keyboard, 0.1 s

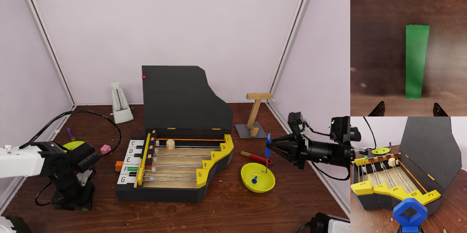R 292 425 396, -85 23 47, 48 -2 88, 14. L -311 607 292, 0 100 -3, 100 0 3, 54. Camera 630, 0 62 78, 100 1 0

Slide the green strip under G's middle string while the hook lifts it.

R> r2 x14 L> f1
